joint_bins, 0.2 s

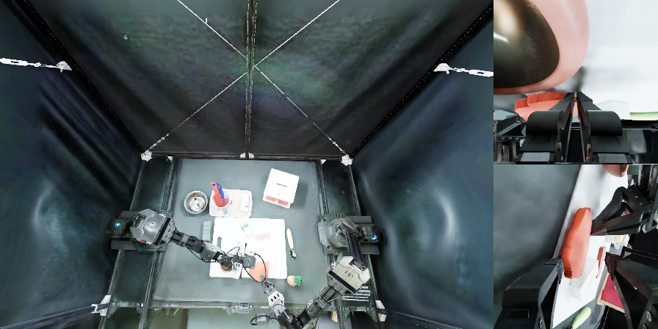R joints 52 36 4 -57 81 43, -209 -86 44, 68 51 -52, 41 32 85, 43. L joints -18 23 23 114 6 -120, -139 -39 19, -12 -71 -70, 99 -17 0, 0. Camera -169 8 1127, 44 -1 -90, 2 -100 2

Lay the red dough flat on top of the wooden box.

130 130 127 125 132 130 92 128 128 128 127 128 129 0
